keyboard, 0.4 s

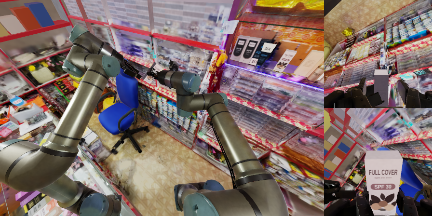R -72 398 621, -59 34 73, 65 74 18, 46. L -148 381 607, 66 73 18, -34 8 94, 57. Camera 980, -2 74 67, 100 3 0

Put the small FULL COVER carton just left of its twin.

R> d59 r5 w27 i2 e5 l4 x10
